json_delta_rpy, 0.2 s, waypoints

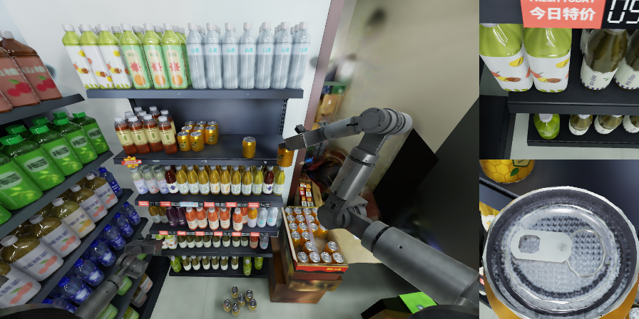R 630 -188 137, 71 39 -59, 49 -87 1, 59. L 628 541 -545, 73 1 -68, 1 -100 0, 96. Base. Camera 55 0 450, 83 1 -56, 0 -100 -1

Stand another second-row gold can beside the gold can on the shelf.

{"right": {"position": {"x": 0.7, "y": 5.6, "z": 11.1}, "rotation": {"roll": 0.0, "pitch": 0.2, "yaw": -0.4}, "grip": 0.18}, "left": {"position": {"x": 0.1, "y": 0.0, "z": 0.1}}}
